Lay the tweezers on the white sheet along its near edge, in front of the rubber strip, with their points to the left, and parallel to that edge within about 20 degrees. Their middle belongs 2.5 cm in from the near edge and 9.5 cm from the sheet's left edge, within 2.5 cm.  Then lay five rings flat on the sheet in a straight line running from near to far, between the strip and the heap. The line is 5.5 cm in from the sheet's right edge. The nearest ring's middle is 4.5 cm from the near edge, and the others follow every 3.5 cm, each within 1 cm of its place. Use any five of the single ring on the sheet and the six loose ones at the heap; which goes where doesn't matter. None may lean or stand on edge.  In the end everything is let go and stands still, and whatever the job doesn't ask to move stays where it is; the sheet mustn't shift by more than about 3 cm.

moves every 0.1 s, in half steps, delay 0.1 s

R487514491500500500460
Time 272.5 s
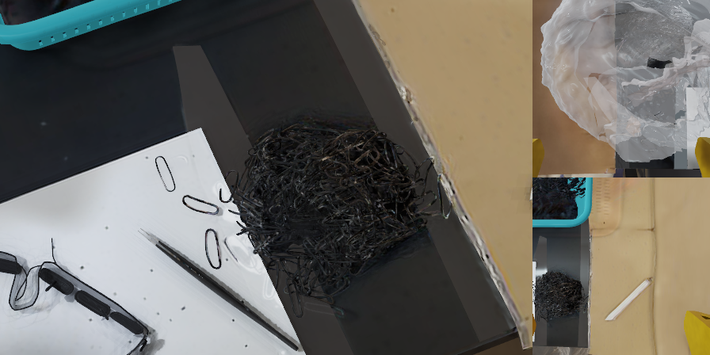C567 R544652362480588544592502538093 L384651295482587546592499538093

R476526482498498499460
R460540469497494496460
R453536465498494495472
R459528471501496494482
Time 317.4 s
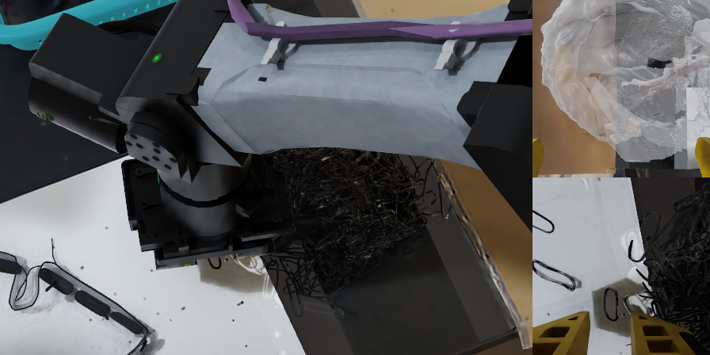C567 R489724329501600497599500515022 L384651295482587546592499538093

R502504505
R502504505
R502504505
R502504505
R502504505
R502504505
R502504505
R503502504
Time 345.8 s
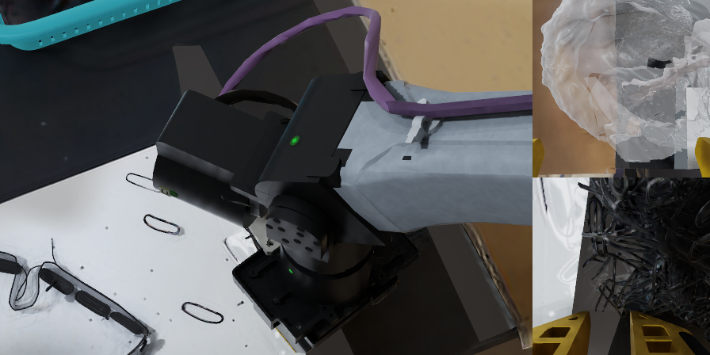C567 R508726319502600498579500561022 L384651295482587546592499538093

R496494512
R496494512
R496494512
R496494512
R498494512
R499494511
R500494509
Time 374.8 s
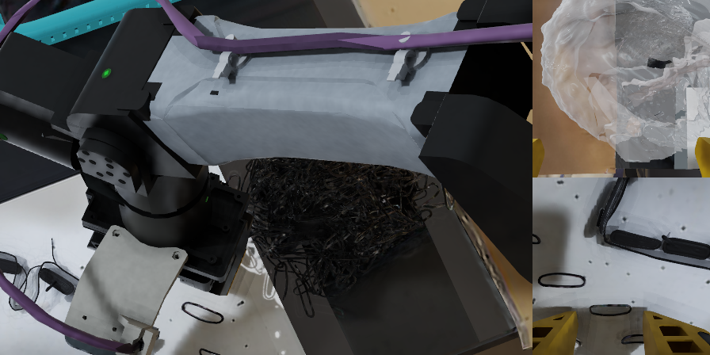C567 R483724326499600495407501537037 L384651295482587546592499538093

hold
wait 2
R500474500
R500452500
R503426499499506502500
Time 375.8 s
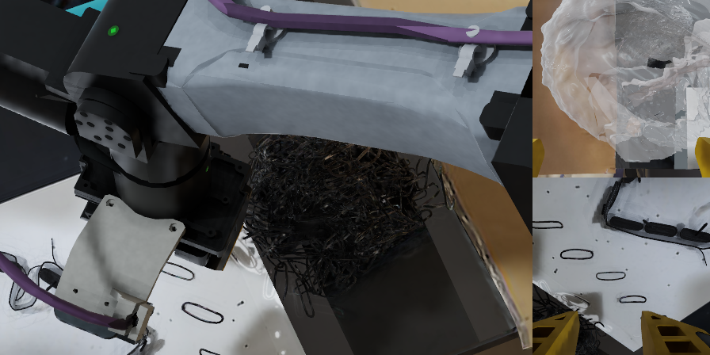C567 R482712327497600496408498538036 L384651295482587546592499538093

R574410485485552508500
R583432481482552508500
R589452478479550505500
R575476475480540503500
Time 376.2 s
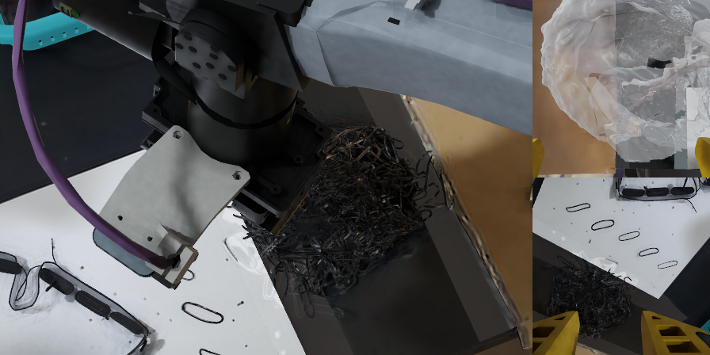C567 R494695329489599497420493560036 L384651295482587546592499538093

R570480476479538505500
R571478477480540507500
R561480480483536507500
R563474480484536509500
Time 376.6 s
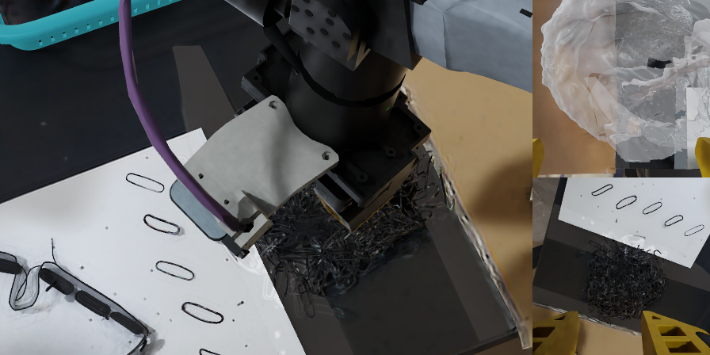C567 R507691329487599494433495574036 L384651295482587546592499538093

R564476478484536509500
R560482478482534508500
R554480477484530509500
R545486476485524508500
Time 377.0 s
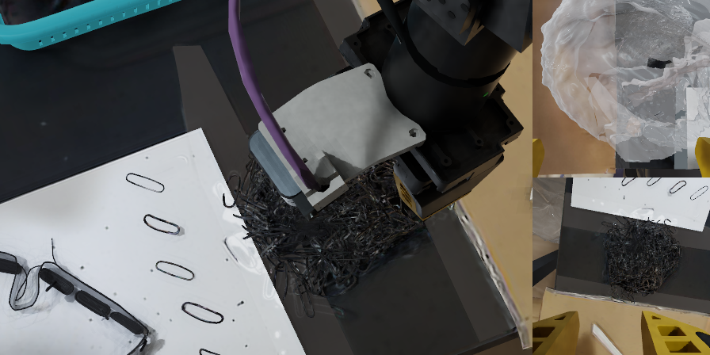C567 R517686329482598495447495584036 L384651295482587546592499538093

R542488477485522508500
R535490478485518508500
R520494479487512507500
R516496479487506507500
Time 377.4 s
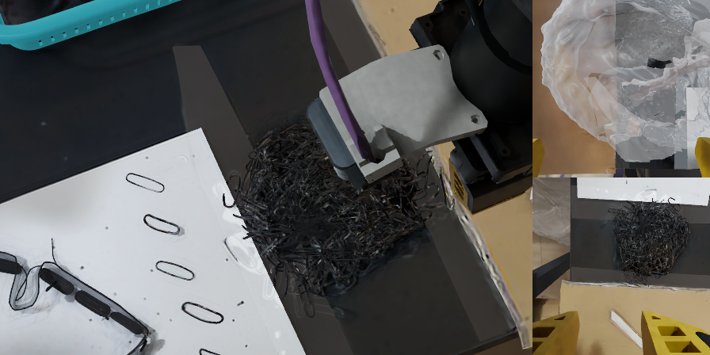C567 R525684329480598494458497590036 L384651295482587546592499538093

R510496481490502506500
R512496482492502507500
R511494483493500508500
R510494485493500508500
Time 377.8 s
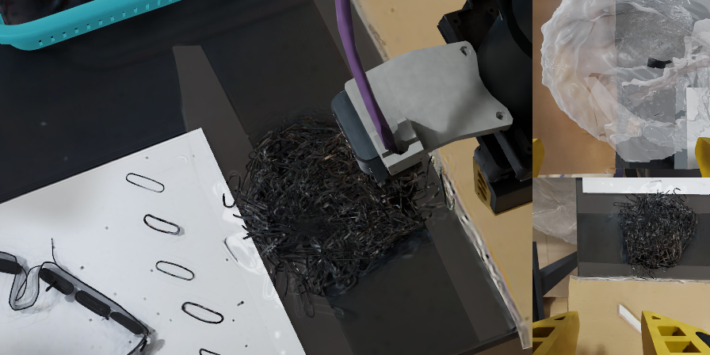C567 R528683328480598493460499592036 L384651295482587546592499538093

R510494485493500508500
R504494484493500508500
R499494486493498508500
R494496485495498509500
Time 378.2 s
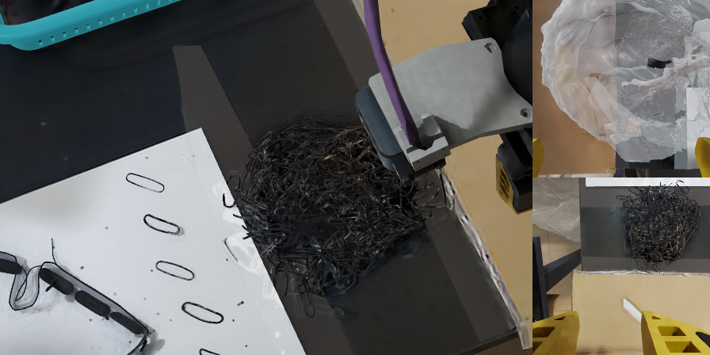C567 R531682328480598492461499592036 L384651295482587546592499538093

R492496489495498509500
R490496490495500509500
R490496490495500509500
R490496490495500509500
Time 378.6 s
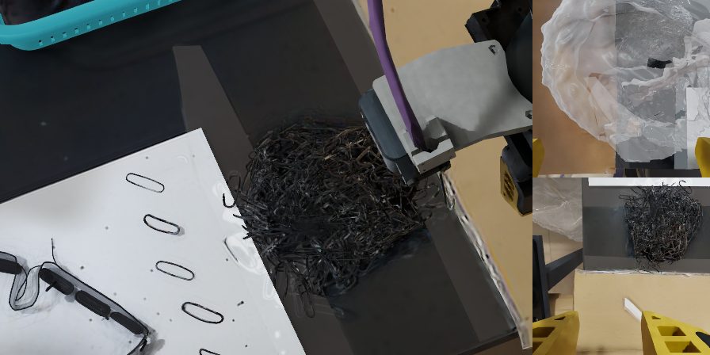C567 R531682328480598492461500592036 L384651295482587546592499538093

R490496490495500509500
R490498490495500509500
R490496490495500509500
R490496490495500509500
R490498490495500509500
R490498490495500509500
R490496490495500509500
R491498491495500509500
R491498491495500509500
R490498490495500509500
R490498490495500509500
R490498490496500507500
R490498490496500507500
R490498490496500507500
R490498490496500507500
R490498490496500507500
R491498491496500507500
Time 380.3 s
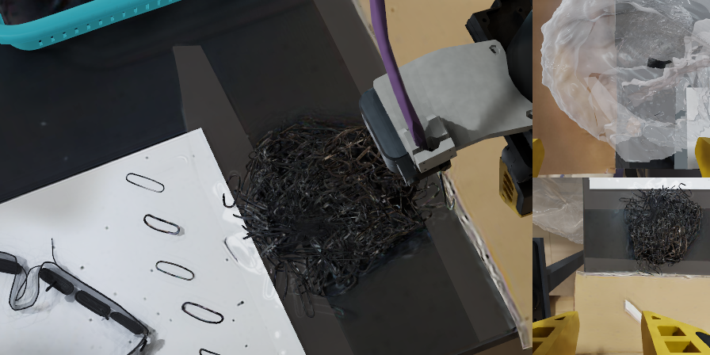C567 R531682327479597491461500592036 L384651295482587546592499538093

done
